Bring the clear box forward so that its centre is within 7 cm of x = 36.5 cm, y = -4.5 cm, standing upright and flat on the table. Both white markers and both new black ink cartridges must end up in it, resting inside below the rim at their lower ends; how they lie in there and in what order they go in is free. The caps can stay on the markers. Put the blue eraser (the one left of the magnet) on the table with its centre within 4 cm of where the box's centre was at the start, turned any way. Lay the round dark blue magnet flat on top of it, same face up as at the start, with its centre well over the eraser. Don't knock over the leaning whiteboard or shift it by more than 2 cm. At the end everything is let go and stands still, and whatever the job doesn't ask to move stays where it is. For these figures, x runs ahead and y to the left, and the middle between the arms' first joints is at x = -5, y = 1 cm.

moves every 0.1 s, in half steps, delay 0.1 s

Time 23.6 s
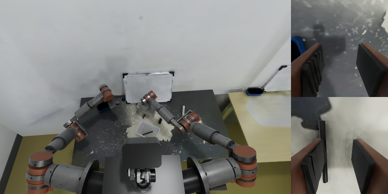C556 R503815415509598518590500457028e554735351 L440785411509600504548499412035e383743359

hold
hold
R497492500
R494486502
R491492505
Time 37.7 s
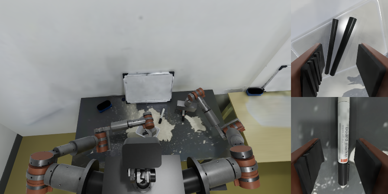C556 R577805419503598521598500482034e625755349 L504811376503600502562499421035e430744347

hold
hold
hold
hold
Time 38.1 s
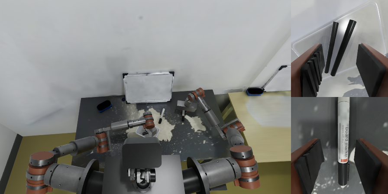C556 R577805419503598521598500482034e625755349 L504811376504600502562499421035e430744347

L493468514500488500500e498496504
L477400541499462496500e491484518
L462354558498444491500e486476527
L466382547498456491500e491478521
L487450522499482496500e496490508
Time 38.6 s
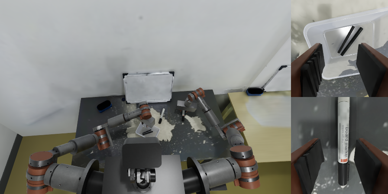C556 R577805419503598521598500482034e625755349 L499790384506600502581496442035e429742350

L498492504
hold
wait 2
L494498505500494500500e497502500
L478492521497478497500e490508498
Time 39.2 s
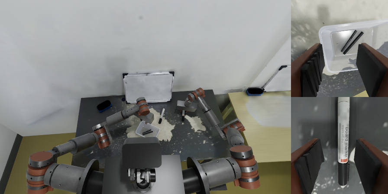C556 R577805419503598521598500482034e625755349 L497786386507600502585495447035e428741351

L455488543496456493500e482516497
L431486558495436491500e474522493
L409486566492420491500e470526492
L389490567491412492500e468528490
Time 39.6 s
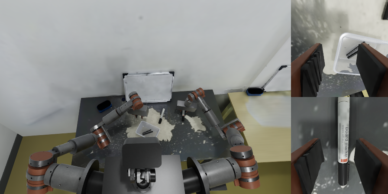C556 R577805419503598521598500482034e625755349 L486783396511599502598489484035e424744350

L373498560489408493500e466530487
L364504549488406495500e467530486
L366508534488412495500e470526486
L379510521489424496500e474524485
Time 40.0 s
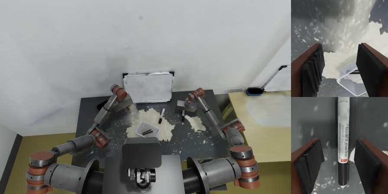C556 R577805419503598521598500482034e625755349 L458783408514599503584487553035e418750348

L407512510490444498500e483516489
L446508504494468500500e489510493
L480502501499488498500e495504497
L497500500
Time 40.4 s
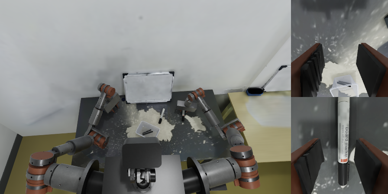C556 R577805419503598521598500482034e625755349 L441785410514599502559490580035e414753346

hold
hold
hold
R504520502e500504494
R511556504e501514483
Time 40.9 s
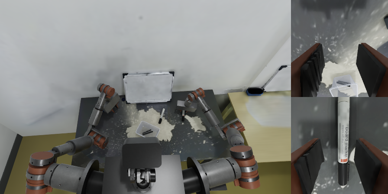C556 R578806419503598521598500482034e625755349 L441785410515599503559489580035e414753345

R513562500e502516480
R507530496e502508490
R503506497
hold
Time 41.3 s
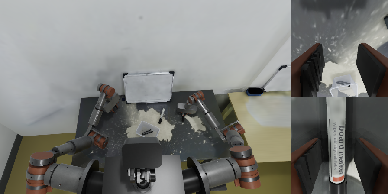C556 R580815419504598520598500482034e626757346 L441785410515599503559489580035e414753345

hold
hold
R500502500500500500476
R500502500500500500476
R500500500500500500492
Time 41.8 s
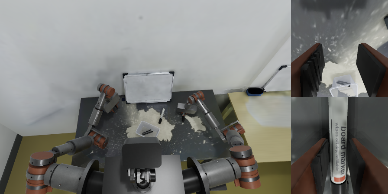C556 R580815419504598521598500482019e626757346 L441785410515599503559489580035e414753345

R500500500500500500493
R500500500500500500493
hold
R432476481493488504490e466492518
R299412428479460510490e394470557
